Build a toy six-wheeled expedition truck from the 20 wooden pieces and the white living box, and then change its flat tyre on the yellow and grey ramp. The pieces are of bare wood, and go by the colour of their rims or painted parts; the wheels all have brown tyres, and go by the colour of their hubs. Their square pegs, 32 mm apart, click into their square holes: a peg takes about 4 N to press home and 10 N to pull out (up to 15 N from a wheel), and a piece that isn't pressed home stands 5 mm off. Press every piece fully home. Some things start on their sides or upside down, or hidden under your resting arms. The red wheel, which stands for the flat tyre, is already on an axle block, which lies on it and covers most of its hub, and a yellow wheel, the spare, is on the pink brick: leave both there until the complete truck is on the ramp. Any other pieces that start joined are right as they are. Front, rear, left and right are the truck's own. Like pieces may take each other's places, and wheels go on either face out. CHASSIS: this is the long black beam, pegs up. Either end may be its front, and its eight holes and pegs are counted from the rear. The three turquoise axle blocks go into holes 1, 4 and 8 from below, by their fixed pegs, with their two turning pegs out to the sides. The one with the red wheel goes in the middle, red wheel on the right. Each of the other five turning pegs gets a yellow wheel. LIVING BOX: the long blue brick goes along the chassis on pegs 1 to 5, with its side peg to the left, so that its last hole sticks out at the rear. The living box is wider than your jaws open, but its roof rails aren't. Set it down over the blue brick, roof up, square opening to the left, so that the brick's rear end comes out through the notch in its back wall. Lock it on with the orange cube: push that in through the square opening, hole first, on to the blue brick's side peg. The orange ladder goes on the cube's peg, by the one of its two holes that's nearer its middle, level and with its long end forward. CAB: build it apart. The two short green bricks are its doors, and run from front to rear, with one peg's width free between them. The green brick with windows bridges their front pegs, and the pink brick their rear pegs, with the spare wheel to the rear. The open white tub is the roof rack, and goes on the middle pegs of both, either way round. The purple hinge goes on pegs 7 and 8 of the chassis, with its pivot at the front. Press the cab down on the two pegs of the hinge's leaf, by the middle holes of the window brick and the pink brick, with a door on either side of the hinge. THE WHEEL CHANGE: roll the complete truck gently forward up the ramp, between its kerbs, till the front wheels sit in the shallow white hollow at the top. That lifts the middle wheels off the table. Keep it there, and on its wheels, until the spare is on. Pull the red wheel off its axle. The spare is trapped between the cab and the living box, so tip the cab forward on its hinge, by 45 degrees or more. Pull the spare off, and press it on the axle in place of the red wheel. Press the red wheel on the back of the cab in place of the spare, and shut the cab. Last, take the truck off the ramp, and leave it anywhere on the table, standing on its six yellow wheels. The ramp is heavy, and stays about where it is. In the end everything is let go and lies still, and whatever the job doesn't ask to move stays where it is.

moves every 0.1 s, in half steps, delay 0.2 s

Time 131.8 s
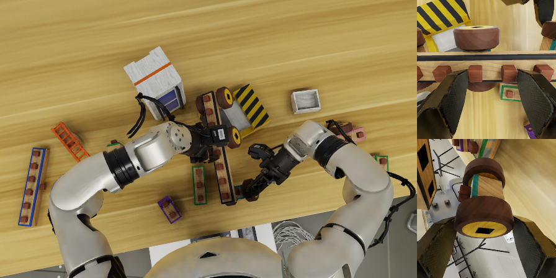C578 R523704263438556445539583540051e565646263 L504690286549587505516496401046e447639259

R486476497
R490482500
R494490501
R496496501
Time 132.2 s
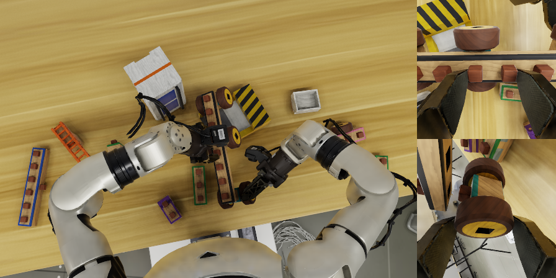C578 R521701261438556445539583540051e566645263 L504690286549587505516496401046e447639259

R497496504
hold
hold
hold
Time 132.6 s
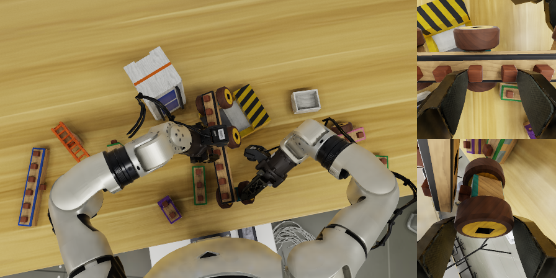C578 R521700261438556445539583540051e566645263 L504690286549587505516496401046e447639259

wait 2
R498498500
R496496497
R496496499
R496494499
R496494499
R496494499
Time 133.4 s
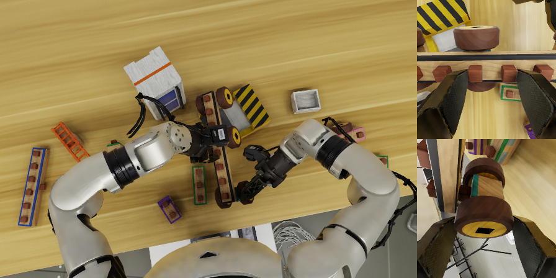C578 R520699261437555445539583540051e566645263 L504690286549587505516496401046e447639259

R496494499
R496492499
R496494499
hold
